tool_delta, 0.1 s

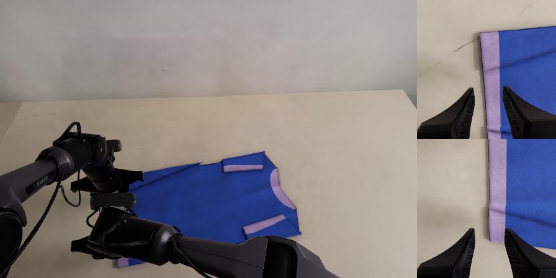R -210 643 181, -26 95 16, 96 24 17, 37. L -239 646 316, -2 100 7, 98 1 18, 37. Camera 704, 0 80 60, 100 0 0

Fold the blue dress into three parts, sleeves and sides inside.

R494501515499499498501 L500499514500501499501
